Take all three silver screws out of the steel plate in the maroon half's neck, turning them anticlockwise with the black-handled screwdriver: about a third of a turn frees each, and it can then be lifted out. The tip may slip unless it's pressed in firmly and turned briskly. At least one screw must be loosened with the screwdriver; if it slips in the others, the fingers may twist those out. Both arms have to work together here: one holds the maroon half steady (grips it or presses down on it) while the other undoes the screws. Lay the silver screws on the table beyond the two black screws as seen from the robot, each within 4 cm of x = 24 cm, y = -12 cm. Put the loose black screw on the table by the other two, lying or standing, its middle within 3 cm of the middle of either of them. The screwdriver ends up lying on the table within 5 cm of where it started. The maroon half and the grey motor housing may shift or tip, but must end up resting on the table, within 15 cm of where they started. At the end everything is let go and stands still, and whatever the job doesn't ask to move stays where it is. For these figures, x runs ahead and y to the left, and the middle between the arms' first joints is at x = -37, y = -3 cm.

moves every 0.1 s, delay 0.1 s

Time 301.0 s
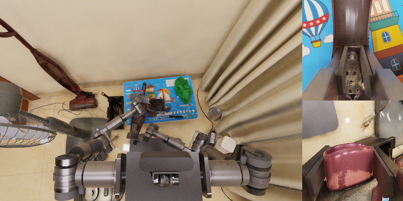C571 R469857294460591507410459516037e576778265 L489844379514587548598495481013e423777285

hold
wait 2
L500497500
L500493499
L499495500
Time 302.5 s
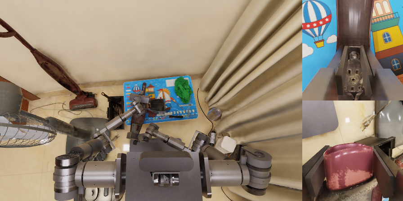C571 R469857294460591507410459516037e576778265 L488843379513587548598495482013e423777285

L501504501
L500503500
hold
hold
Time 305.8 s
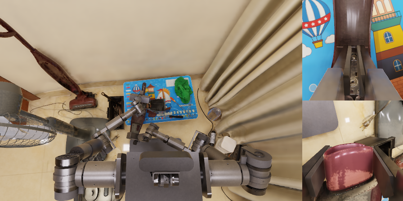C571 R469857294460591507410459516037e576778265 L488845380513587548598495482006e423777285

hold
hold
L500500500500500500514
hold
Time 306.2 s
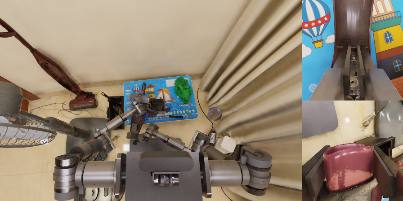C571 R469857294460591507410459516037e576778265 L488845380513587548598496482011e423777285

L500500500500500500495
L500500500500500500495
L500500500500500500495
hold
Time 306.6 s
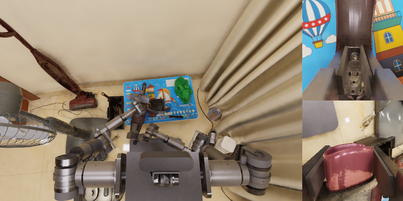C571 R469857294460591507410459516037e576778265 L488845380513587548598496482011e423777285

hold
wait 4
L500500500
L500501501
L500502501
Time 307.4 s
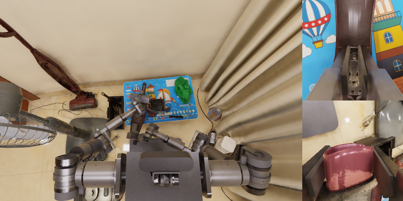C571 R469857294460591507410459516037e576778265 L488845380513587548598496482008e423777285

hold
hold
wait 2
L500500500500500500495
L500500500500500500495
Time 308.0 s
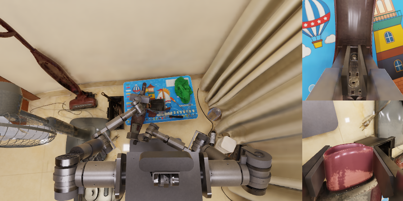C571 R469857294460591507410459516037e576778265 L488845380513587548598496482007e423777285

hold
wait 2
L500500500500500500508
hold
hold
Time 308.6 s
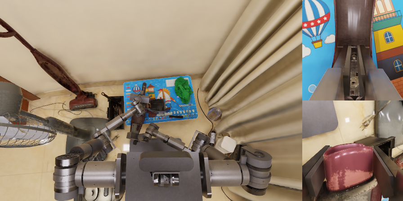C571 R469857294460591507410459516037e576778265 L488845380513587548598496482006e424777285

hold
L500499499501499502500
L500498499501499504500
L501497499501500505500
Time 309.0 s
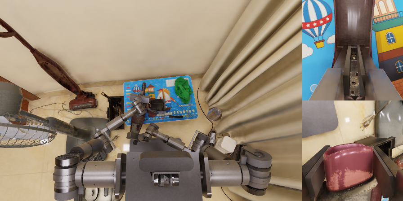C571 R469857294460591507410459515037e576778265 L488845380511587548598498483006e424777285

L500496500501499506500
L501495499500500501500
L502494500500501496500
L499495500500500496500
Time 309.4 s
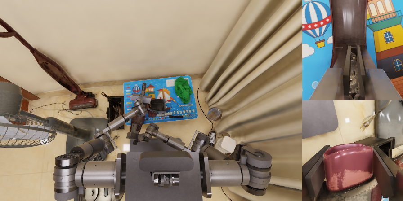C571 R469857294460591507410459516037e576778265 L489843379508587549598501482006e426777286

L497497500499500496500
L498498500
L498499501
hold
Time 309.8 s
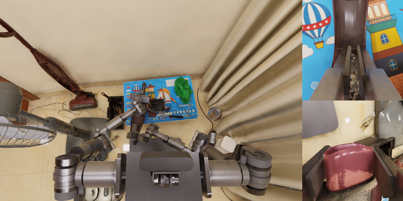C571 R469857294460591507410459516037e576778265 L489842380513587548598495482006e423777285

hold
L500497500
L500495499
L501489498
L502483497
L509484500501500497500
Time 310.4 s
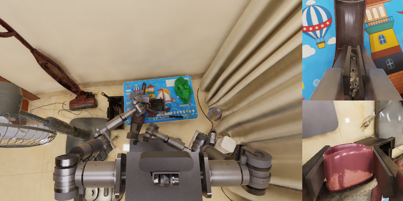C571 R469857294460591507410459516037e576778265 L489838379513587548598495482006e423777285

L515486502501501494500
L521493504500501491500
L526499508499500488500
L527502508499500489500
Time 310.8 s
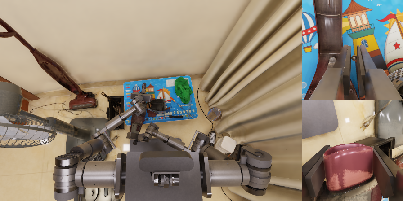C571 R469857294460591507410459516037e576778265 L497835380523585548597484481006e424777285

L527502509500501490500
L528504509500501492500
L529506509500500494500e511491513
L532506509500500494500e512489516
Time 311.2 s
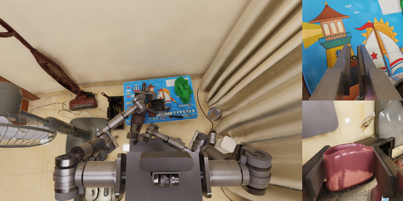C571 R469857294460591507410459516037e576778265 L509837384536581547593470480006e428775287

L530506511500501495500
L531506510500501495500
L531506509500501494500
L527511506499500495500
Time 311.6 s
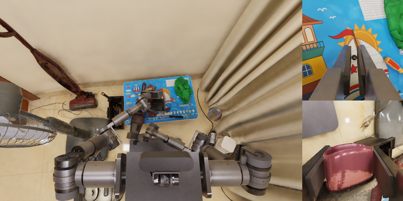C571 R469857294460591507410459516037e576778265 L522840388544577547590462479006e435771293

L522516504500500497500e517487512
L516520501e514488510
L508523499
L507521497
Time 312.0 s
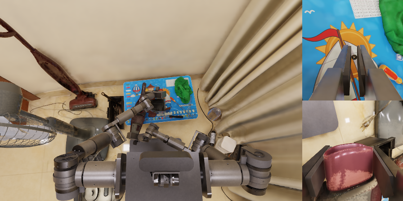C571 R469857294460591507410459516037e576778265 L530847389547575546588457479006e442767296

L507517497
L504511498
L503506499
L502503499
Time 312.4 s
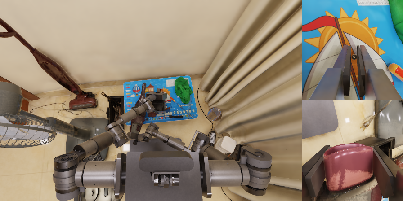C571 R469857294460591507410459516037e576778265 L532854389547575546588458479006e447764297

hold
Le499497504
Le499497504
hold
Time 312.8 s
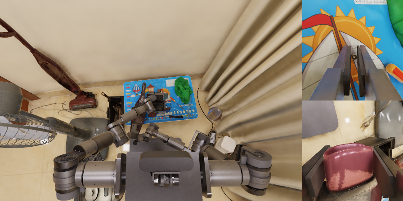C571 R469857294460591507410459516037e576778265 L533854388548575546588457479006e448764297

hold
hold
hold
hold
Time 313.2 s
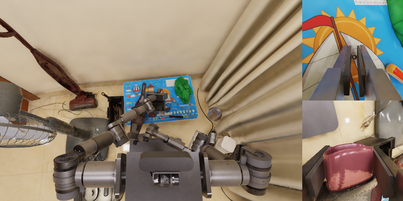C571 R469857294460591507410459516037e576778265 L533854388548575546588457479006e448764298

hold
hold
L500500500499500500514
L500500501499500500507
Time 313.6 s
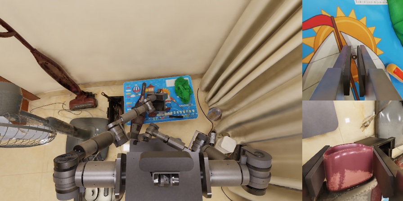C571 R469857294460591507410459516037e576778265 L533854388548575546588457479011e448763298

hold
hold
hold
hold
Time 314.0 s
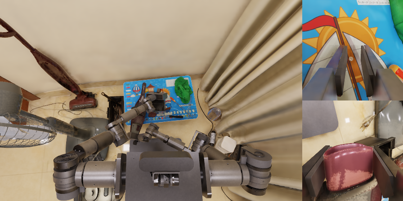C571 R469857294460591507410459516037e576778265 L532854389547575546588457479014e447763298

hold
L498493500
L496487501
L489474502
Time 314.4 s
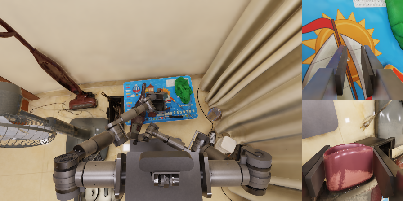C571 R469857294460591507410459516037e576778265 L532851389547575546588457479014e445764298

L483462502501501501500
L474472498506514507500
L467484493510526513500
L460490492511528515500e455499508
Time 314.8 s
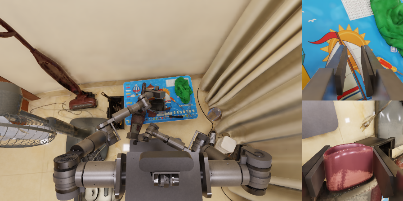C571 R469857294460591507410459516037e576778265 L525839387549576543586465463014e431766300

L458491493512528515500e460499503
L460493490511527514500
L460494490511528515500
L464496493511528516500e471491506
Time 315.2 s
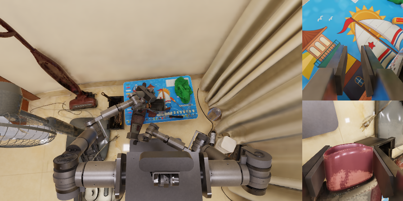C571 R469857294460591507410459516037e576778265 L510836382548581535565494424014e413764303

L469498494512528516500e481496501
L477499492511528514500
L476500492510528515500
L475500494511528515500e487495502
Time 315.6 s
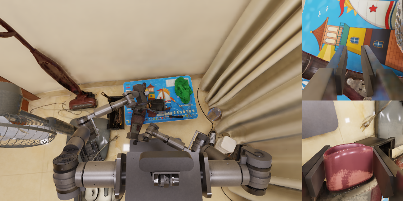C571 R469857294460591507410459516037e576778265 L498836378542586529524520405014e403759306

L476500494511528515500e490502495
L481503491509526513500
L482504492510526513500
L483512491506515508500e494511488
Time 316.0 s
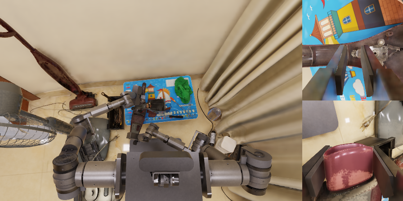C571 R469857294460591507410459516037e576778265 L488836374533590527470537412014e398758306

L488521487501505503500e498522478
L493522486
L497517489
L498509494e503513487
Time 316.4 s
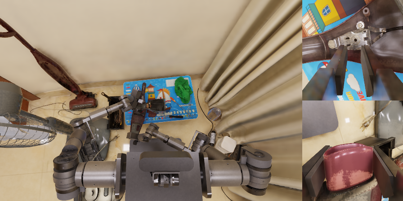C571 R469857294460591507410459516037e576778265 L484843370532591526465537414014e397762301

L499503498e504510490
L502502498
hold
hold
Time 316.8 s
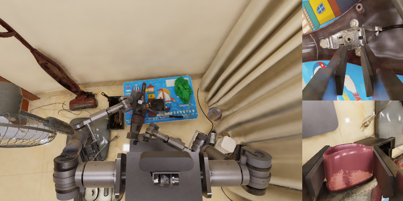C571 R469857294460591507410459516037e576778265 L483845369531591526465537414014e398765298

hold
L501504500499500500500
L501508499498500499500
L500508499e511512488
L500506501e514516484
L503504498
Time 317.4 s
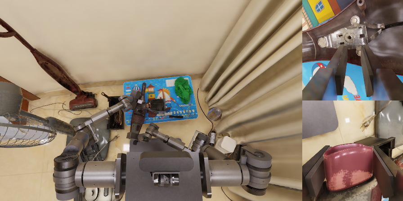C571 R469857294460591507410459516037e576778265 L483847370532591526465537414014e400767297

L502502498
hold
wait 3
L499502500
L498503499
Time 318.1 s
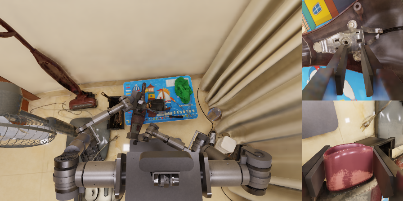C571 R469857294460591507410459516037e576778265 L484848369533591525466536413014e402769294

L498502499e506507492
Le507506493
L502501498
hold
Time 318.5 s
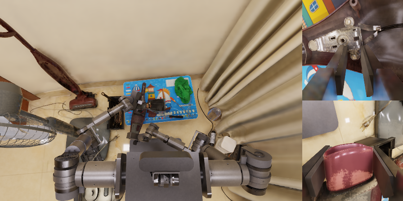C571 R469857294460591507410459515037e576778265 L483849369532591525465536413014e403771292

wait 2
L501501501
L501503501
L501503500
L501503500e511508491
Le510508491
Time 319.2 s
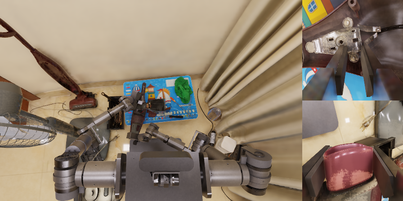C571 R469857294460591507410459516037e576778265 L483849370532591526465537414014e404771292

L502501498
hold
hold
L500501500
L500502499
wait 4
L500501500500500500495
L500501500500500500495
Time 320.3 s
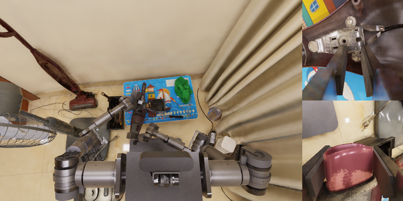C571 R469857294460591507410459516037e576778265 L483850370533591526466537414012e406773290

L500500500499500500495
L499500500499500500495
L500500500500500501495
hold
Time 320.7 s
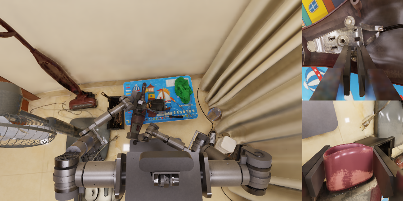C571 R469857294460591507410459516037e576778265 L483850370533591525466536413006e406773291

hold
L500500500500500499508
hold
hold
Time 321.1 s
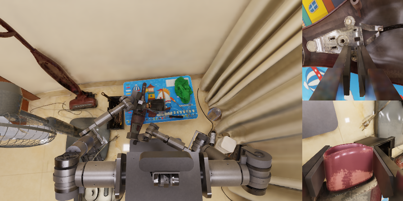C571 R469857294460591507410459516037e576778265 L484850370532591525465536413006e406773290

hold
hold
L500499500502500500500
L500498500504500499500
L499498499504500498500
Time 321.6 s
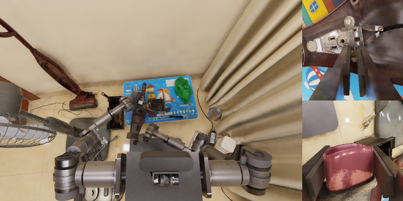C571 R469857294460591507410459516037e576778265 L484850370533591526466538414006e406773289

L499497499505500498500
L499497499501500500500e502506491
L499497498497500501500e507502499
L502495500496500501500
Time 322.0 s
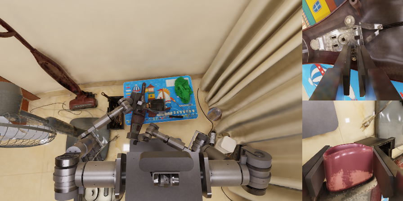C571 R469857294460591507410459515037e576778265 L483849369534590529466540415006e405775286

L501495501496500502500
L501496502
L501497502
hold
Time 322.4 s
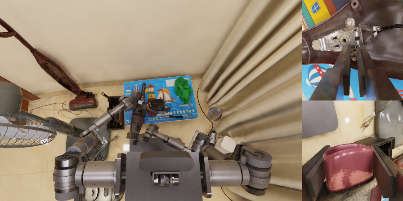C571 R469857294460591507410459515037e576778265 L483848369532591525465536413006e407774289

hold
L501497501
L502495502
L504489504
L506484506
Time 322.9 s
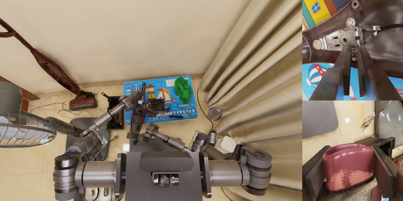C571 R469857294460591507410459516037e576778265 L483847369532592525465535413006e407773290

L509483508500498499500
L512483508499497498500
L512488507498493496500
L509493506497489494500
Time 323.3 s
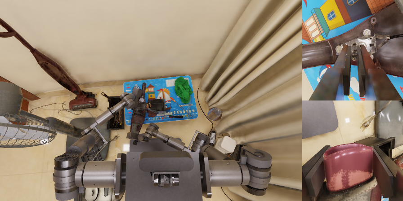C571 R469857294460591507410459516037e576778265 L487840372533591524470535411006e410772292

L509496504497489494500
L509498504496489494500
L510498504496489494500
L509497505497488494500
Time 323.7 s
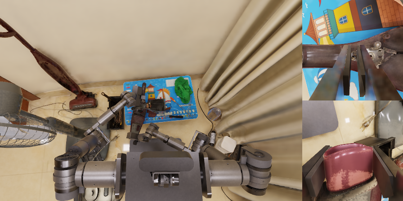C571 R469857294460591507410459516037e576778265 L491838374537589525491530405006e414773291

L510498504496489494500
L510498504496489494500
L510497505496488494500
L510498504496489494500
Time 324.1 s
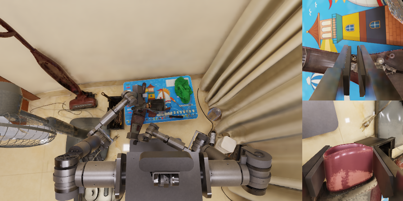C571 R469857294460591507410459516037e576778265 L494837376540588526508525404006e418774290

L510498505496489494500
L510498505496488494500
L510498505497488494500
L510499504497489494500e503500499
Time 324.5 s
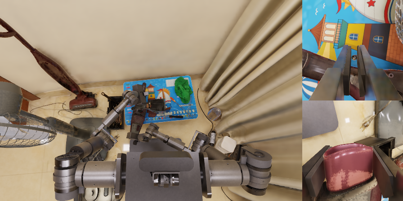C571 R469857294460591507410459516037e576778265 L498837378543586529528518406006e423775288

L510499503496489494500e501499502
L508500503496489495500
L508499505496489494500
L510498505496489494500
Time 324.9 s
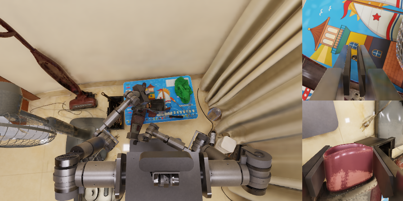C571 R469857294460591507410459516037e576778265 L502837380546583531545508411006e425775287

L513500506496488494500e505498502
L516500507497488494500e504497505
L513501507497490495500
L514501506496489495500
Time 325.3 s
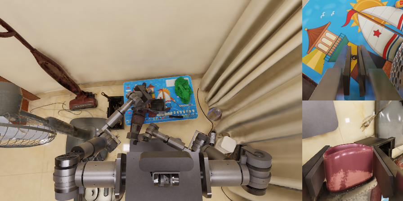C571 R469857294460591507410459516037e576778265 L507837382547581534561498421006e429775287

L517501507496488494500
L519501506496489494500e507495506
L517502506496489494500e503494509
L514502508497490495500
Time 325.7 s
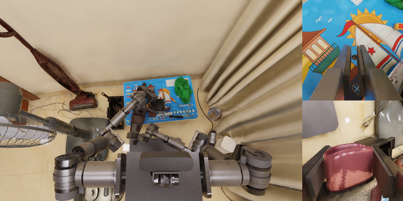C571 R469857294460591507410459516037e576778265 L515838386548579538575485435006e436774288

L515502507496489495500
L517501507497489494500
L517501506497489494500e506494507
L517501505496489494500e503492511
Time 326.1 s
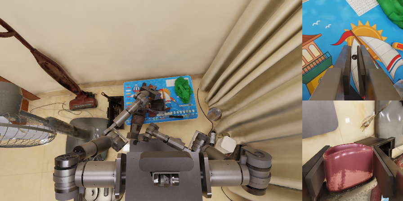C571 R469857294460591507410459516037e576778265 L522839388548577542583474451006e441772289

L513503507497490495500
L512505506496489495500
L515508503497491496500e510492507
L515511503498494497500e506490512
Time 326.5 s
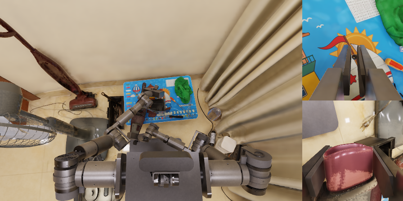C571 R469857294460591507410459516037e576778265 L527841391547576545587466465006e445769291

L510518501
L509522499
L507519498
L505516498e504489512
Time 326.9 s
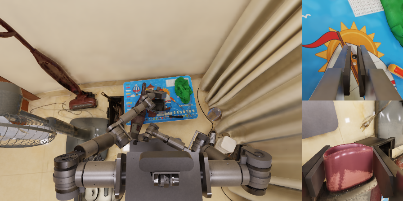C571 R469857294460591507410459516037e576778265 L530850391547576546588465469006e449765295

L504511499e500491512
L500506501
L499503501
L501500501
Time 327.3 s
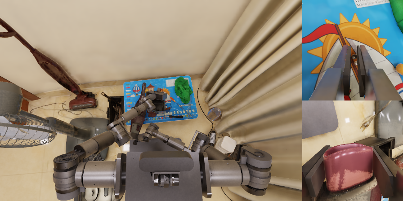C571 R469857294460591507410459516037e576778265 L531854390546576546588465469006e450762298

L501499501
hold
hold
hold
L501499500500500499514
